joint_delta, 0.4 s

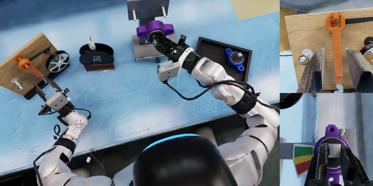R joints -32 -59 21 -28 -20 11 23, 358 -72 232, 78 60 -15, 19 -2 98, 16. L joints -30 46 -56 25 -35 -43 70, 351 299 141, 82 49 30, 53 -84 -9, 28. Camera 80 40 720, 27 -6 -96, -23 -97 0

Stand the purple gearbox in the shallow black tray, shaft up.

R705443317411662544517484 L504507496491508505503501
